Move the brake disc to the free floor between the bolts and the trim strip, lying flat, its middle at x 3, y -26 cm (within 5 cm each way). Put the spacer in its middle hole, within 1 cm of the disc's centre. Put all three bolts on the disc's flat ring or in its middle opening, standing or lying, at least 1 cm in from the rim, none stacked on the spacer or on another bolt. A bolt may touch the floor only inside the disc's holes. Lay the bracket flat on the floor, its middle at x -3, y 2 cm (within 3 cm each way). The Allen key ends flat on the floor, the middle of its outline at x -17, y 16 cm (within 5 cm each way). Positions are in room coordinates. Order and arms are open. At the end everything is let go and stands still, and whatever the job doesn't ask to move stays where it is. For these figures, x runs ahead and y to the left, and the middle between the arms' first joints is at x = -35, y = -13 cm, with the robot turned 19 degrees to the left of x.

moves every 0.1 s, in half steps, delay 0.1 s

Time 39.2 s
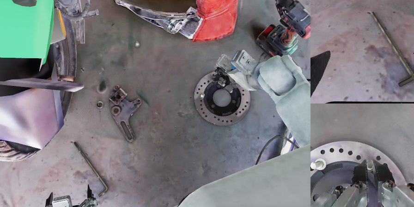C576 R546797348459588525552500585013e607699251 L439777262484570570598500522100e433657151

R498500506
hold
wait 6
R500474500500500500505
R500446500500500500505
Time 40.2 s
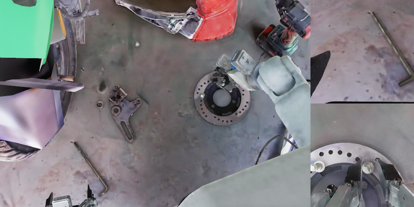C576 R546796349459588526553500585021e607699251 L439777262484570570598500522100e433657151

R479442511500496500500
R456454520500492500500
R437472528502488501500
R431484530502488501500
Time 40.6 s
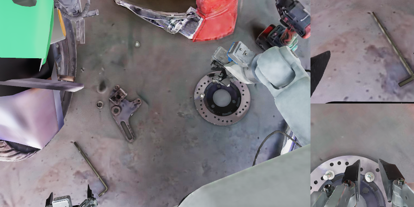C576 R542788350459588524552500586025e608699253 L439777262484570570598500522100e433657151

R437494526500490500500e461512543
R434500523500488500500e455512541
R433502526500488500500
R435502525500490500500
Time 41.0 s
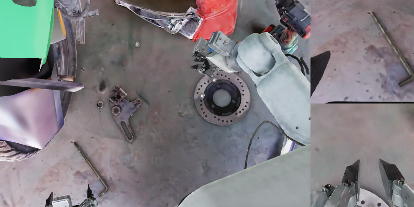C576 R527786357457588522544499590025e600701263 L439777262484570570598500522100e433657151

R435504525498490499500
R433506525498488499500
R437502528500488500500
R437504526500490500500
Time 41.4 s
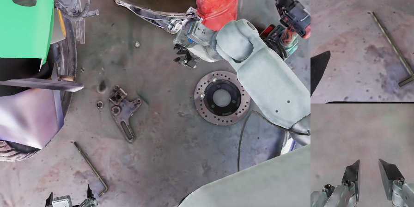C576 R514786363455588518537499593025e592702273 L439777262484570570598500522100e433657151

R435504525500490500500
R436504523498490499500
R442504524498490499500
R447504521500490500500
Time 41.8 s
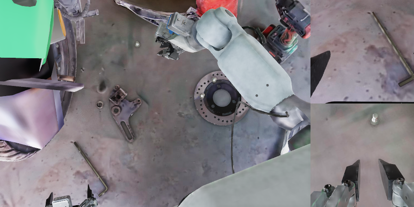C576 R501787368454588515530499595025e582701283 L439777262484570570598500522100e433657151

R458504516500492500500
R465504513498494499500
R475504510e488486534
R480502508500496500500e495486530
